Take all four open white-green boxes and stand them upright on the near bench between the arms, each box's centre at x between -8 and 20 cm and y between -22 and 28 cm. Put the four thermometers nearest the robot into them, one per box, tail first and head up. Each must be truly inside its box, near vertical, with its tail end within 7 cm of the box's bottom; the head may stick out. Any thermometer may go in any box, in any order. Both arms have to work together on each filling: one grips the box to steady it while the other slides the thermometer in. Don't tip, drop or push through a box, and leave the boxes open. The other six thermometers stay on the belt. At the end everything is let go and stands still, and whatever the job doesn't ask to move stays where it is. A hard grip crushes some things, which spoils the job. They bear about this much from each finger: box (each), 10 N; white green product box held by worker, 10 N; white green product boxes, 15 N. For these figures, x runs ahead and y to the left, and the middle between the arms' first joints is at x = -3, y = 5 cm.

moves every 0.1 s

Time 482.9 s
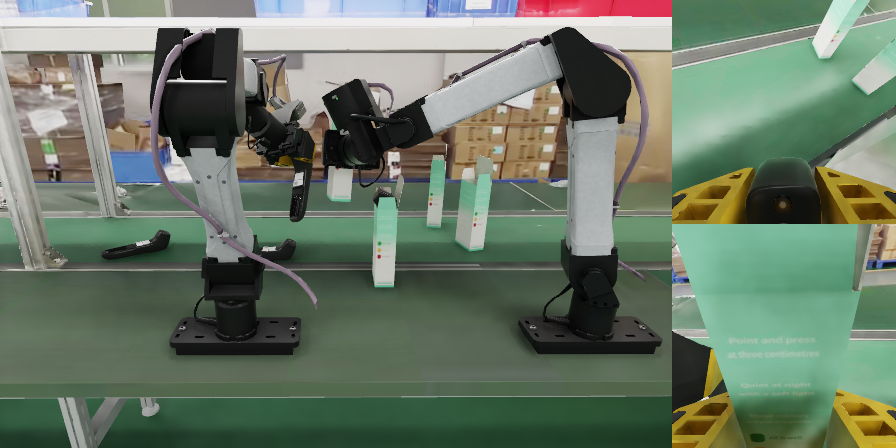C520 R511540461481527595598506518039 L489547475551561560585473456033

R513495455507506502500 L505465472518510491490
R512501457507505501500 L505466472518510492490
R512505458508505501500 L506467472517510492490
R511510459508504500500 L506468472517510492490
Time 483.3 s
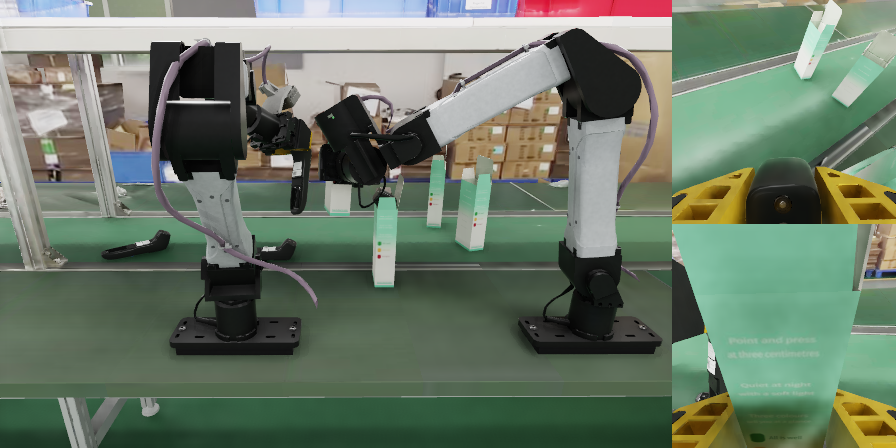C520 R510542449481523595598504519039 L490540470557550565582474448033

R511513460508504501500 L506467471517511492490
R512518462508503501500 L506467469517511492490
R512523464508503500500 L507468469517511492490
R511532470507502497500 L508468469517511493490
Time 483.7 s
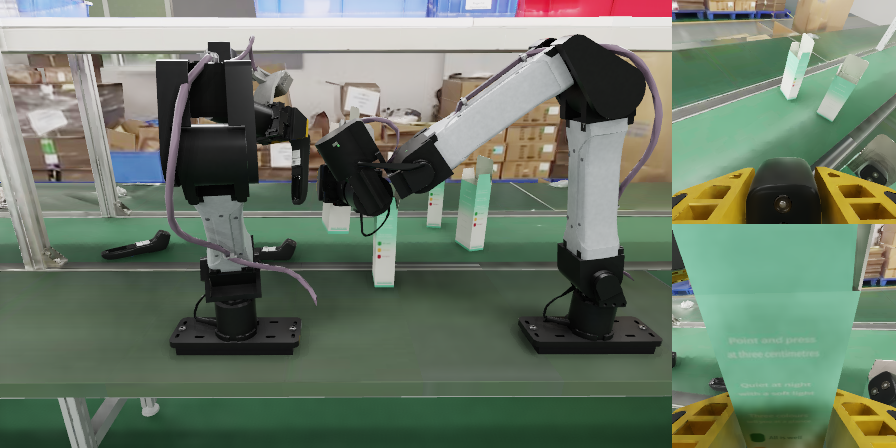C520 R509548435477516596597505522039 L490531463564534569577476440033

R509537475506502497500 L508469468517511493490
R509540480505501496500 L508469468518511493490
R509542491504501496500 L508470467517511494490
R509542502502501495500 L509471466516512494490
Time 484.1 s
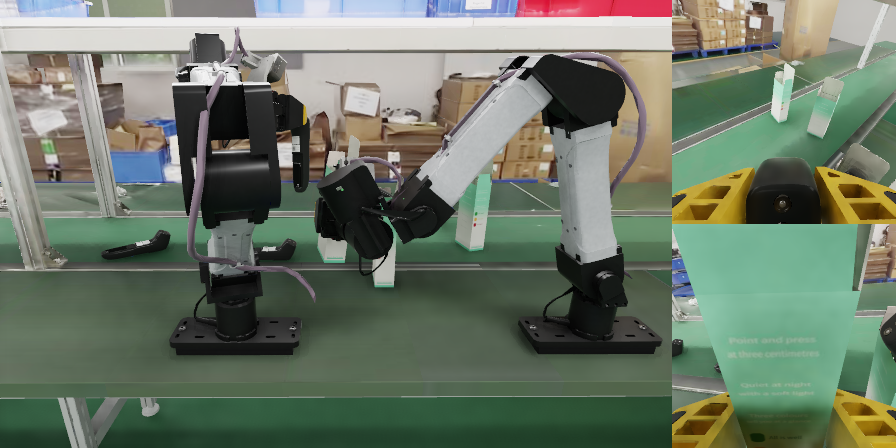C520 R508560430475513596597508524039 L490521457570519569572484432033

R510544510502502492500 L509472467515512494490
R504539518500500492500 L510475466515514495490
R499536525499498491500 L512478466514515496490
R492526530501493491500 L518486472511516498490
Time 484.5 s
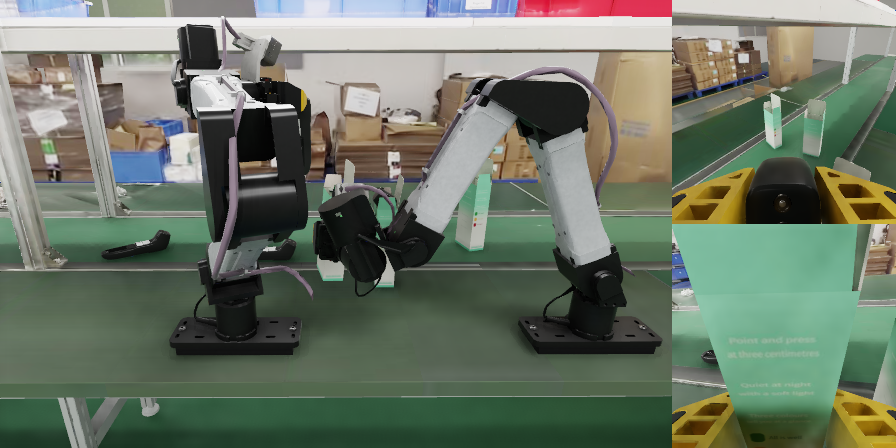C520 R506571436475514596597508524039 L492512450576504565565498424033

R489519529502490491500 L521496479506515498490
R490517525504488487500 L519501486503512498490
R492515517503489487500 L515501488502509499490
R496519506502492488500 L514504493500506499490
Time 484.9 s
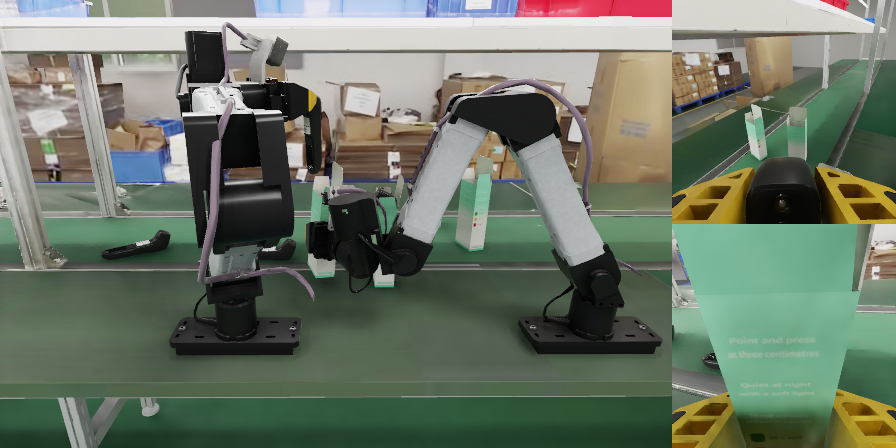C520 R502574445467513594594503533039 L497512448583500556556500417033

R500520500501495491500 L514506496501503499490
R503519498500498493500 L512507499
R506513498500499495500 L506508501
R507507499 L503507501
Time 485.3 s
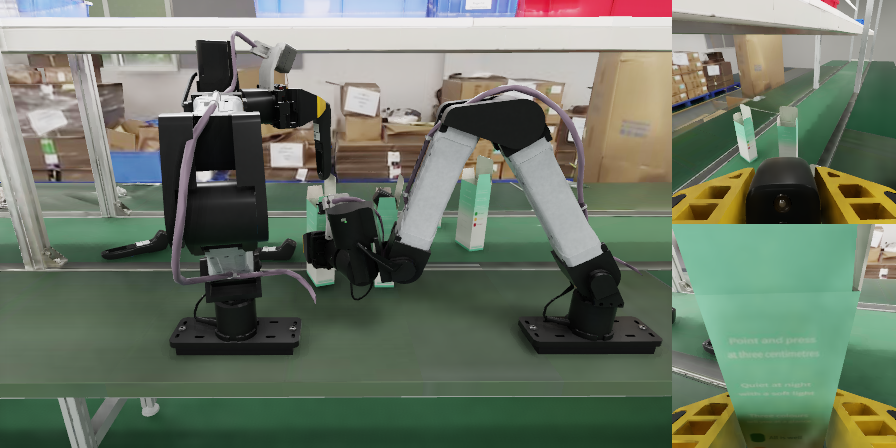C520 R501578445464514592593498536039 L501515448585500553553499415033

R507505499 L502506499501498500490
R507505499 L503506498
R508505499 L503505498
R508505499 L503503497
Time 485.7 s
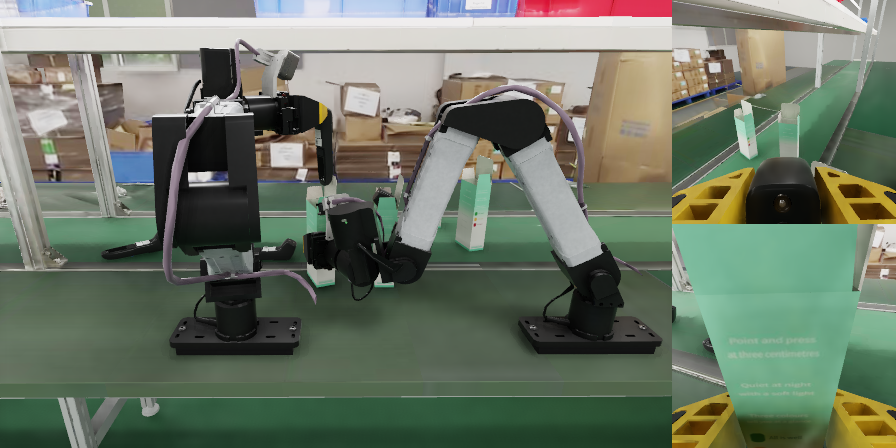C520 R501579445464514592593497537039 L502518449584500554553497416033

R507504500 L501502496
R504501500 L501500496
R503501500 L501499495
R503501500 L501498495
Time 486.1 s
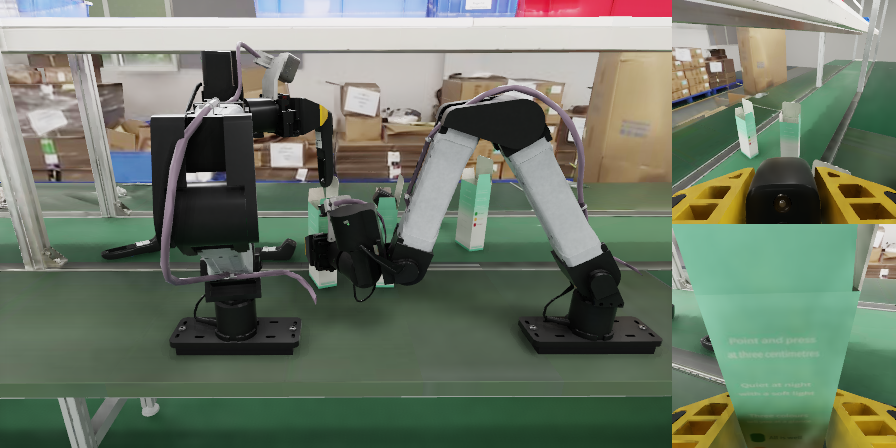C520 R502579445464514592593497537039 L502518450584500554554497416033

R503501500 L501498494
R503501500 L501498494
R503501500 L501498494
R502500500 L501498495
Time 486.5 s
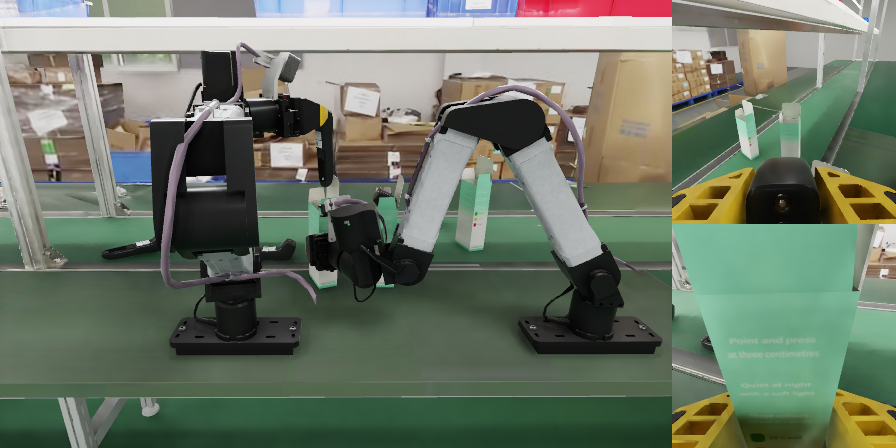C520 R502579445464514592593497537039 L502518449584500554554498416033

R502500500 L501499498
R502500500
R502500500
R502500500
hold
L497504500501500501490
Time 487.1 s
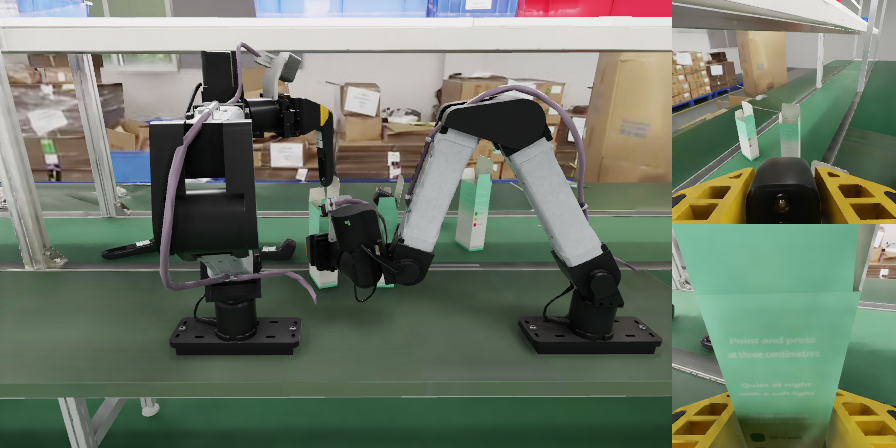C520 R502579445464514592593497537039 L502518448584499554554499416033

L495508499503499502490
L496514499503500502490
L497517499503500502490
L499524498
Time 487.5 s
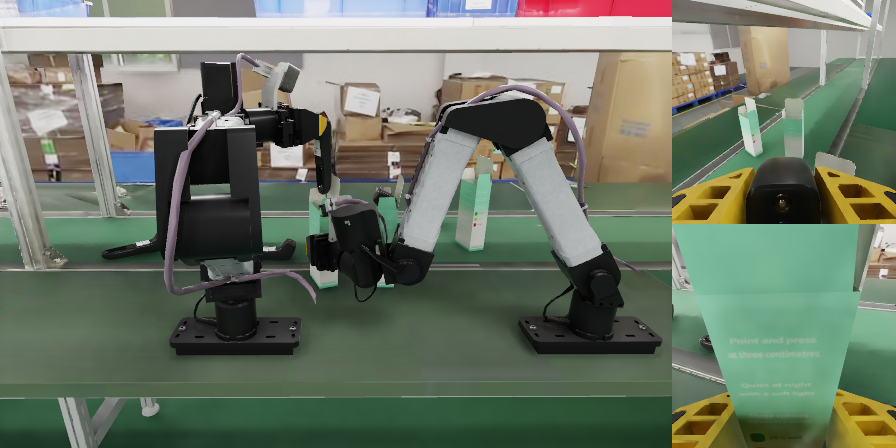C520 R502579445464514592593497536039 L501523449583499555555501417033

L499528498
L498534499
L498539500
L498540501
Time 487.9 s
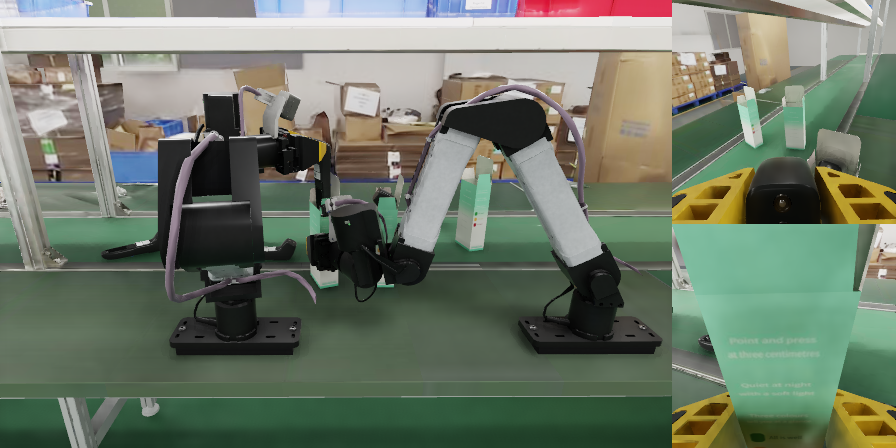C520 R502579445465514592593497536039 L501535449583499555555503417033

L498536501497501500490
L498530502496501500490
L498523502497501500490
L498519501
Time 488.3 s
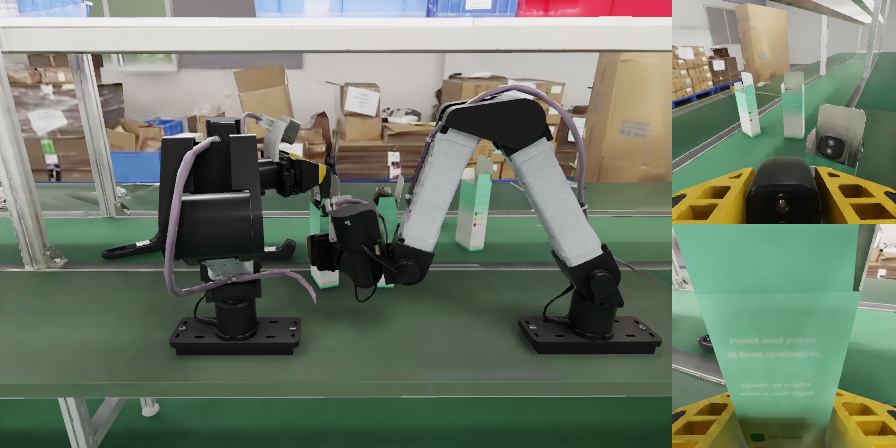C520 R502579445465514593593497536039 L501544449583500555555501417033

L498516500
L498516500
L499514500
L499512499
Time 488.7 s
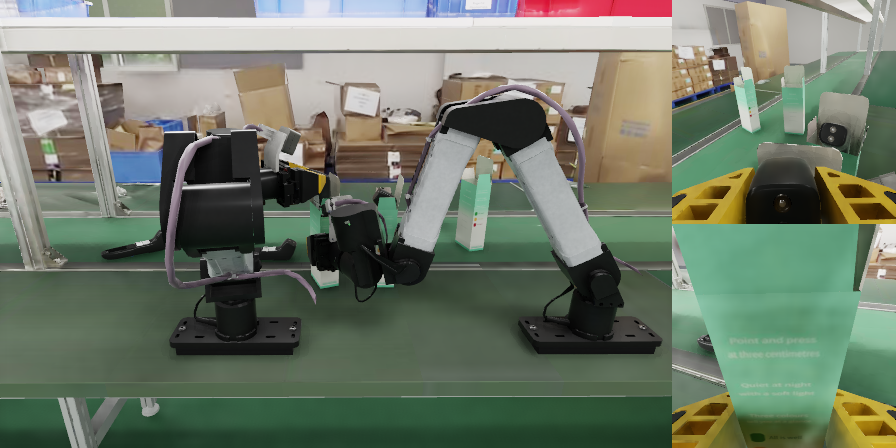C520 R503579445465514593593497536039 L500548449583500555555501417033

L499510499
L501508498500502500490
L503508497501502500490
L503507496
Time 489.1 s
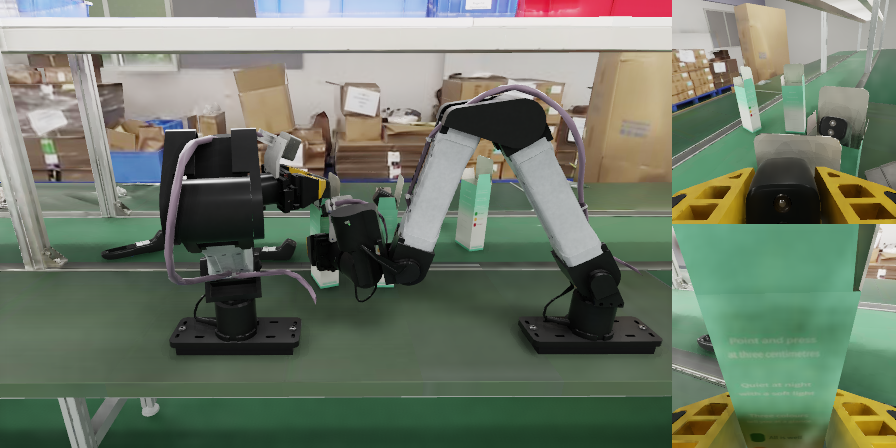C520 R503579445465514593593497536039 L500550449583499555555503417033

L502505497
L501502499
L501501499499502500514
L501501499499502500512
